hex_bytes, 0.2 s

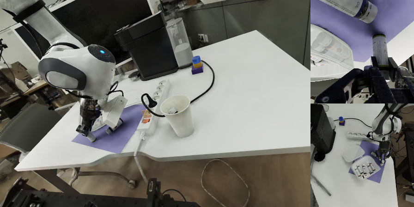R -409 297 446, -70 71 12, -17 0 -99, 22. Camera 357, -21 52 83, 93 38 0

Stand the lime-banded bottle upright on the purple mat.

7FC7FC803800800800FFF
